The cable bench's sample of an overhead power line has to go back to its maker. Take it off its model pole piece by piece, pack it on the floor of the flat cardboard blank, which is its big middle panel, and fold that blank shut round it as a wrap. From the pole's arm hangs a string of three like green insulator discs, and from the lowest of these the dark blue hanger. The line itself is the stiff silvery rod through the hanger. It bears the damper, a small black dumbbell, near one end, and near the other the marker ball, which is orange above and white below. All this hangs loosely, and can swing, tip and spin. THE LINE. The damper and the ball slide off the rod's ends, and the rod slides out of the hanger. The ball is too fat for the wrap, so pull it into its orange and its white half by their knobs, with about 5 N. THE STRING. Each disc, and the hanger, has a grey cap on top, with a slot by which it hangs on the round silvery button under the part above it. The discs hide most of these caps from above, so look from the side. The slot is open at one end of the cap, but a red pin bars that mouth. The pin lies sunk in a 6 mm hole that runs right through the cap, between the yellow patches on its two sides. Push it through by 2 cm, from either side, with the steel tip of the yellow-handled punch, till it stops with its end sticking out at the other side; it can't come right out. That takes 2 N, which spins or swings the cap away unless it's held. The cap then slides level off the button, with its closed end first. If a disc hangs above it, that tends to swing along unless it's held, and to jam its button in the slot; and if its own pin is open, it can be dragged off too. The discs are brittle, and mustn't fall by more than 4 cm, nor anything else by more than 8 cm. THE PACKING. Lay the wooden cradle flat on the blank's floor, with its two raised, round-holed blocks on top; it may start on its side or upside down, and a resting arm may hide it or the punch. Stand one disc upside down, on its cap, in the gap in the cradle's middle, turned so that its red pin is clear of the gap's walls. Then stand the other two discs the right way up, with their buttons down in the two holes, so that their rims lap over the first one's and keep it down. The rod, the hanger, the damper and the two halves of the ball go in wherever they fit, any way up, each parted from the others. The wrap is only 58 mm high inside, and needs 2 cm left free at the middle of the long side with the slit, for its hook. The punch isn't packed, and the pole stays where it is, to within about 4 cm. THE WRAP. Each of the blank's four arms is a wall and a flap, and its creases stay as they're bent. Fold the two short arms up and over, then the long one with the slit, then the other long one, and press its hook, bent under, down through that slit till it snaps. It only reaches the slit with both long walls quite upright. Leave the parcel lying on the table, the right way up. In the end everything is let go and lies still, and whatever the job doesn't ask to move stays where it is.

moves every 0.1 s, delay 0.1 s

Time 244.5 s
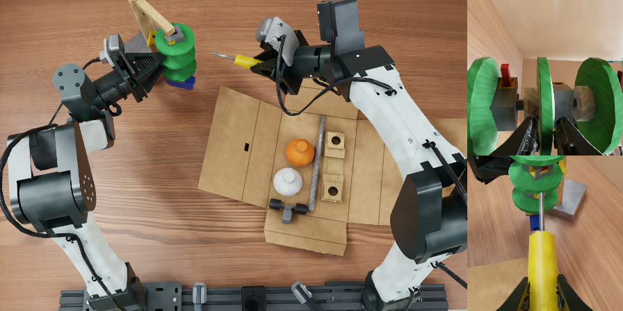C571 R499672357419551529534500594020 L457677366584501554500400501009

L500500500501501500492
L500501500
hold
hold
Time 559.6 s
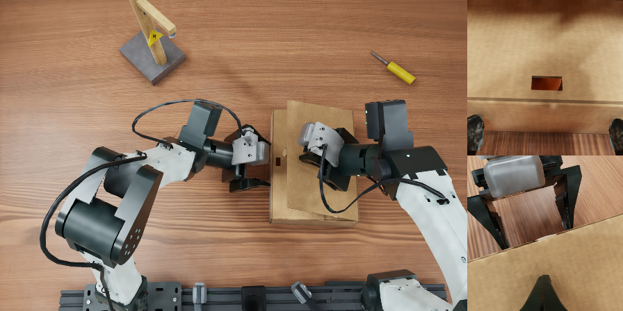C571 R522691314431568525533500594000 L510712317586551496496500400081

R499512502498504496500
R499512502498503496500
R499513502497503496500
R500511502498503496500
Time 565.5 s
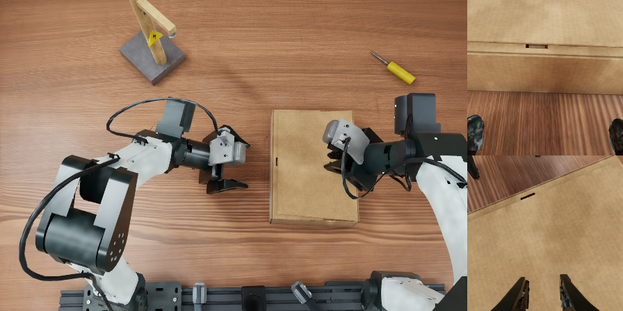C571 R536694313438576520538507592028 L498709315585552495495498400081

R512477511510497504508 L499492508
R510477511510497504500 L499492508
R508478511510497504500 L499492508
R508479511509497503500 L499492508
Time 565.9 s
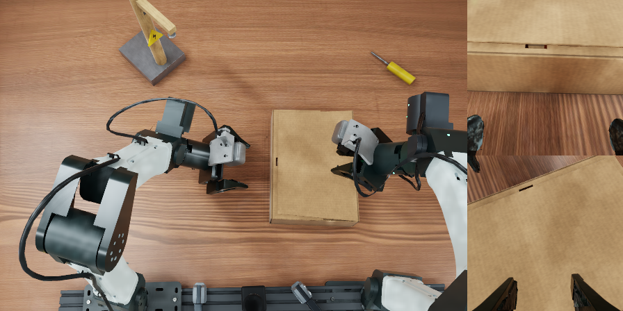C571 R540693313437575520537507592040 L498709315585552495495498400081

R508479511509498503500 L500492508
R509479511509498503500 L500494507
R507479511509498503500 L500496504
R503479511509498503500 L500497503
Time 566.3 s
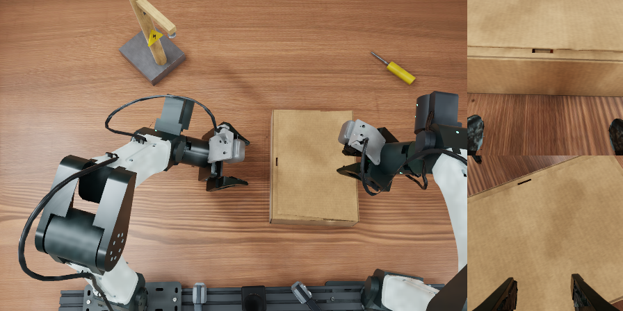C571 R542692313437575519537507593040 L498708317586551495495499400081

R501480511509498504500 L500497503
R501480511508499504500 L499498502
R501480511508499504500 L499498502
R501480511508500503500 L500498502
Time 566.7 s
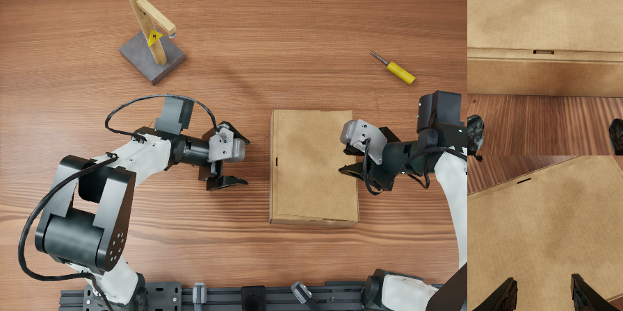C571 R543692313437575519536506593040 L498708317586551495495499400081

R501480510508500503500 L500498502
R501480510508500503500 L500498502
R501480510508500503500
R501480510508500503500
R501480510508500503500
R501480510508500503500
R501480510508500503500
R500483508507499503500
R499488505505499502500
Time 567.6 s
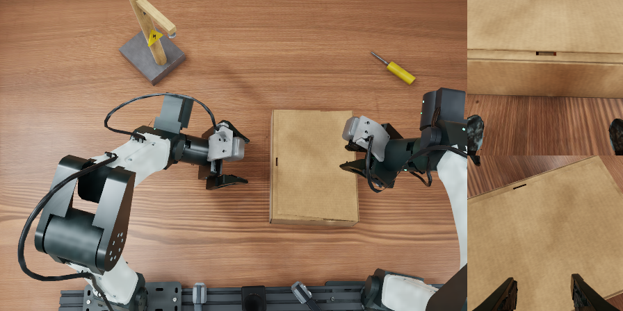C571 R543690315436573522536503593040 L498707318586551496495500400081

R499492502503499501500
R500495501
R500495501
R500496501
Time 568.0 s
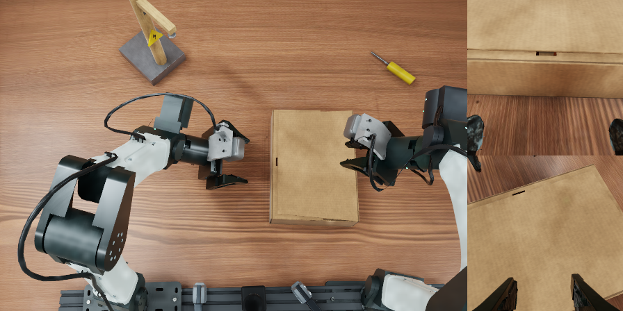C571 R543688315435572523535502593040 L498707318586551496495500400081

R500496501
R500496501
R500496501
R500496501
R500496501
R500497501
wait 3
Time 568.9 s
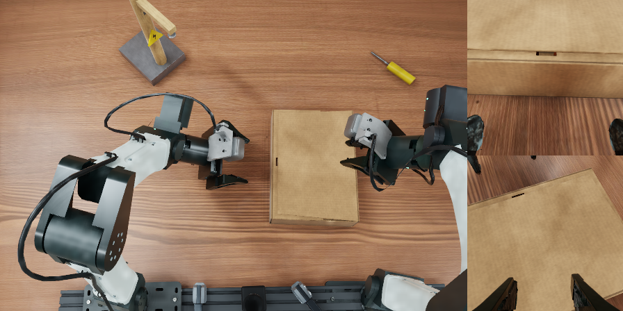C571 R543687316435572524535501594040 L498707318586551496495500400081

hold
hold
hold
hold
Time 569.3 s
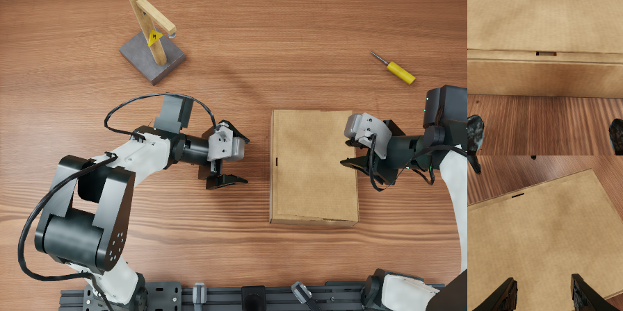C571 R543687316435572524535501594040 L498707318586551496495500400081

hold
hold
hold
hold
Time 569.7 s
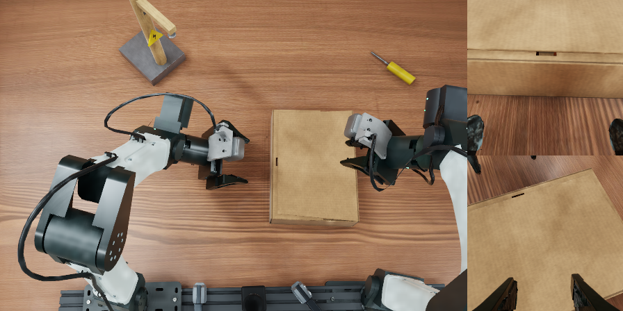C571 R543687316435572524535501594040 L498707318586551496495500400081

hold
hold
hold
hold
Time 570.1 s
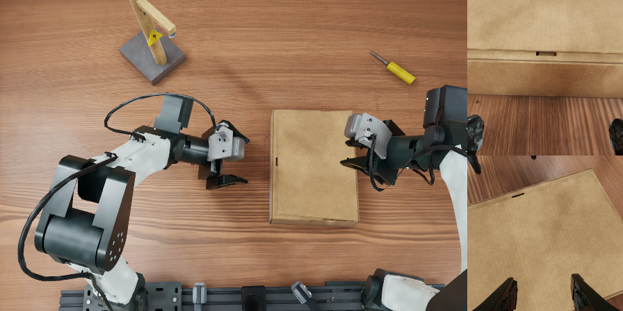C571 R543687316435572524535501594040 L498707318586551496495500400081

done
